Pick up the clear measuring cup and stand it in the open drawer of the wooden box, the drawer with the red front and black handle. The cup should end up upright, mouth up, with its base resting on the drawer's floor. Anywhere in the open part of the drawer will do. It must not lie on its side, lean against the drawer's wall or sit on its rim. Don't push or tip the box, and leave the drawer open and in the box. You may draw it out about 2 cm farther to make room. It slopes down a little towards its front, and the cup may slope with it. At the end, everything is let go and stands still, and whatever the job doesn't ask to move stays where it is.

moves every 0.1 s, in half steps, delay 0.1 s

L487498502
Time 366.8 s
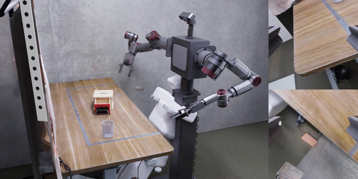C520 R478682828469595490416478550082e499639884 L557682609411537473486535593083e695635654

R505504504 L473494503
R505504504 L443492509504504499500
R503502503 L419488511508504496500e441560289
R503502503 L399488520510508495500e388590306
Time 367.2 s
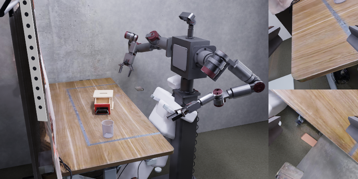C520 R478682828469594490416478550082e498639884 L550683609412539473486533593083e690641636

R503502503 L387486523512506496500
L380482520514506497500
L381478518514506497500e316558397
L384476515514506497500e327538430
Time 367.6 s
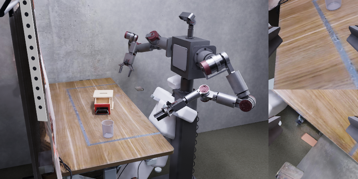C520 R478682828469595490416478550082e499639884 L529683613414546480490525596083e662658606

L382478514514506497500
L384482515515506495500
L384484515515506495500
L384486515516504497500
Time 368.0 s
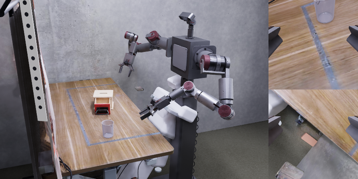C520 R478682828469595490416478550082e499639884 L506682617416553489496514599083e630663596

L386490516517504495500
L390494515514504497500
L391496511511504498500
L411500510510502497500
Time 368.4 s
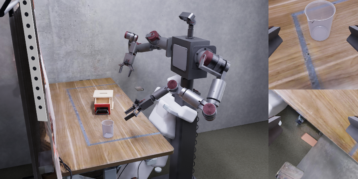C520 R478682828469595490416478550082e499639884 L483683618418558496499506600083e608660597

L426500509509502499500e440492523
L450500507e463498519
L471502504
L487500502
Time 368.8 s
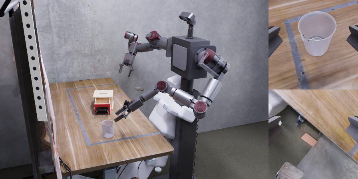C520 R478682828469595490416478550082e499639884 L470685619419559499500502600083e597659600

L496496501
L500496500
hold
hold
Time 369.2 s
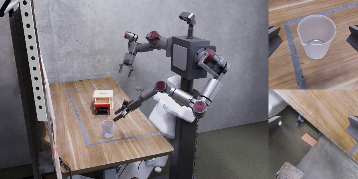C520 R478682828469595490416478550082e499639884 L469685619419559499500501600083e596659601

hold
L495506502
L488514504
L475526506
L466534507503500499500
L463530508
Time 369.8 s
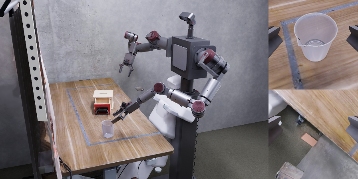C520 R478682828469595490416478550082e499639884 L465689620419559500500501600083e595659602

L466522507
L471516504
L473510503
L480504501
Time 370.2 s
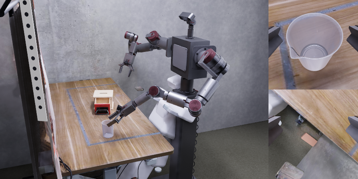C520 R478682828469595490416478550082e499639884 L459694621420559500500500600083e591659605

L487502502
L493502502
hold
hold
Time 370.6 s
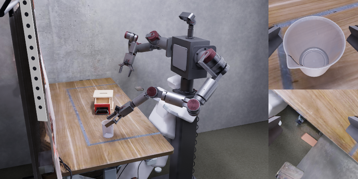C520 R478682828469595490416478550082e499639884 L457695621420559500500500600083e589658607

hold
L500498500500500500460
L500498500500500500460
L501500498500500500460
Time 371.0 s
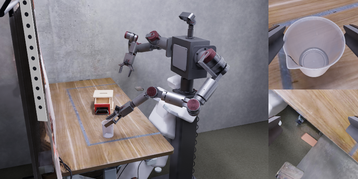C520 R478682828469595490416478550082e499639884 L456695621419559500500500600072e589658607

L500500500500500500460
L500500500500500500460
L500500500500500500460
hold
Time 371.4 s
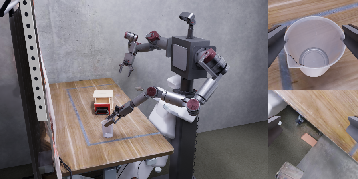C520 R478682828469595490416478550082e499639884 L456695621419559500500500600070e589658607

hold
L500486500
L500474500
L497450508
L495434513
L492422529501502503490
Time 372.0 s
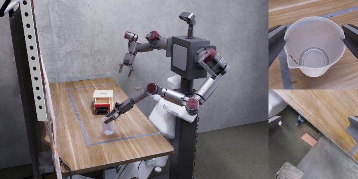C520 R478682828469595490416478550082e499639884 L456688623420560500500500600070e586656606

L489418543501506503490
L484420567502510501490
L480420584504512501490
L477430598503514503490
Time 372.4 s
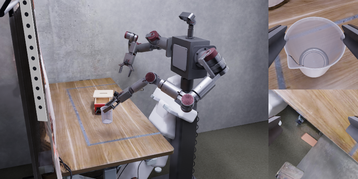C520 R478682828469595490416478550082e499639884 L454672632420559504505499600070e578650608

L477442604503514503490
L476454611504516501490
L476460613504518501490
L475468614504516501490e463482559
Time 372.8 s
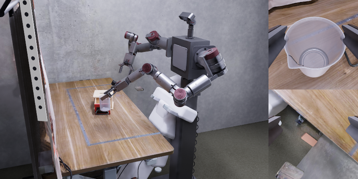C520 R478682828469595490416478550082e499639884 L450662654420558515516496599070e569645616

L477476615506516502490e468486563
L477482621506516502490
L476488619504514501490
L477494615504514501490
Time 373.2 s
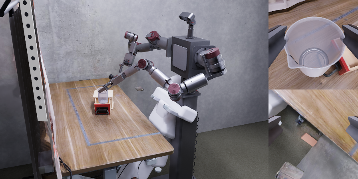C520 R478682828469595490416478550082e499639884 L444658677422557525526494596070e562641628

L479496609504512501490
L484502590502508501490
L488504574
L489512566
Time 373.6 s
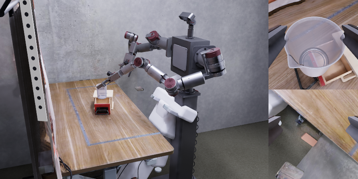C520 R478682828469595490416478550082e499639884 L440659697424556531533492594070e559636639

L489516566
L494516547
L498514529e496490505
L498508512e496492492
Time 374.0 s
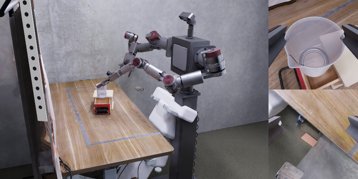C520 R478682828469595490416478550082e499639884 L439662708424556532534492594070e558634647

hold
hold
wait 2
L503508497
L507514494
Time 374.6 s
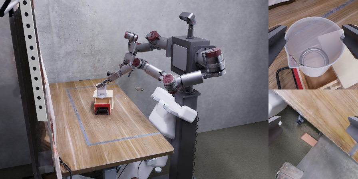C520 R478682828469595490416478550082e499639884 L439663709424556532534492594070e557634647

L507522494501502498490
L504526495
L501526503
L501528509e500500494
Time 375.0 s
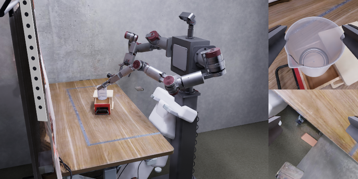C520 R478682828469595490416478550082e499639884 L439666708424556533535492593070e558635645

L501526509e499496491
L499522502
L498524499
L500532500
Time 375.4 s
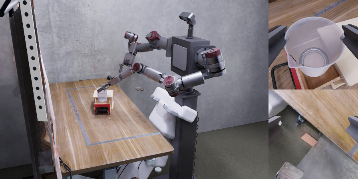C520 R478682828469595490416478550082e499639884 L439671709424556533535492593070e559636645

L501536496
L501536492
L502536490
L500536487e504506484
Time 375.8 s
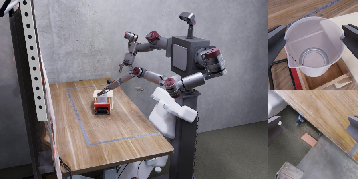C520 R478682828469595490416478550082e499639884 L439678709424556533534491593070e560639644

L502534490e504504484
L499532485
L500524494
L501518496
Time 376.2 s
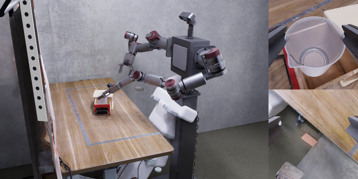C520 R478682828469595490416478550082e499639884 L439684707424556533535491593070e561640643

L500508500
hold
hold
hold
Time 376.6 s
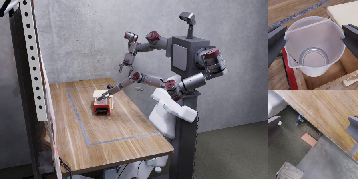C520 R478682828469595490416478550082e499639884 L439686706424556533534491594070e561641643

hold
L500506500
L501512503
L501518504
L501524509503500499490
L501520509
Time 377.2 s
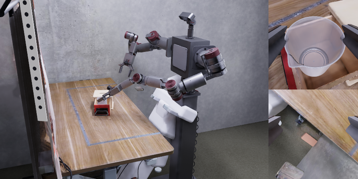C520 R478682828469595490416478550082e499639884 L439688706424556533534492594070e562642644

L501516504
L501512503
L501510503e497492497
L501508503e496490494
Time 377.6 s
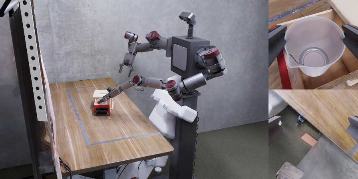C520 R478682828469595490416478550082e499639884 L439692708424556534534491593070e562642645

L499506497
hold
hold
hold
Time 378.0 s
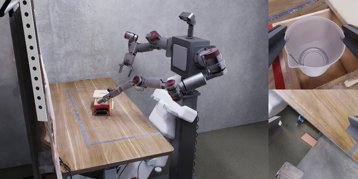C520 R478682828469595490416478550082e499639884 L439692709424556534535490593070e562641645

hold
L500500500500500500514
L500500500500500500510
L500500500500500500508
hold
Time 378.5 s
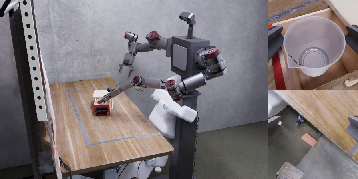C520 R478682828469595490416478550082e499639884 L439692708424556534535490593079e562641644

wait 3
L504494499
L508486496
L519472490
L529462485
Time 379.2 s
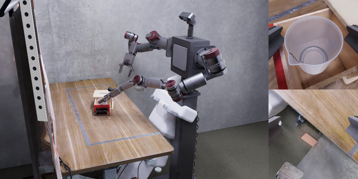C520 R478682828469595490416478550082e499639884 L441690708425556534535491593079e562642642

L542452477
L552444474
L552448474
L549456476
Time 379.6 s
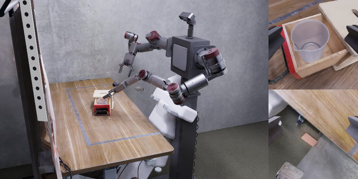C520 R478682828469595490416478550082e499639884 L451680705425556534535491593079e564643632

L532472482
L519482488
L508490495
L503496499
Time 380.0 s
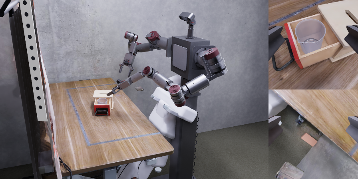C520 R478682828469595490416478550082e499639884 L457674702425556534535491593079e565644627

hold
hold
hold
hold
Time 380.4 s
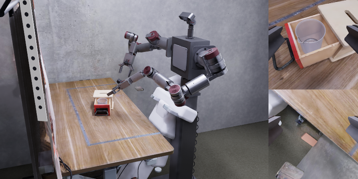C520 R478682828469595490416478550082e499639884 L457674702425556534535491593079e565644627

hold
hold
hold
hold
